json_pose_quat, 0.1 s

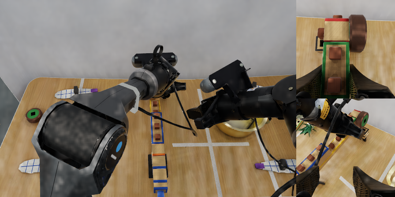R 268 -80 200, 43 55 -72, 64 -74 -18, 50. L 391 26 112, 49 1 -87, 4 -100 1, 31. Camera -51 43 661, 60 0 -80, 0 -100 0
{"right": {"position": [0.268, -0.080, 0.200], "rotation": [0.208, -0.880, -0.290, -0.314], "gripper": 0.050}, "left": {"position": [0.391, 0.026, 0.112], "rotation": [0.000, 0.967, 0.021, 0.253], "gripper": 0.031}}

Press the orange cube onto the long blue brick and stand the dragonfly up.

{"right": {"gripper": 0.051}, "left": {"rotation": [0.001, 0.967, 0.022, 0.253], "gripper": 0.050}}
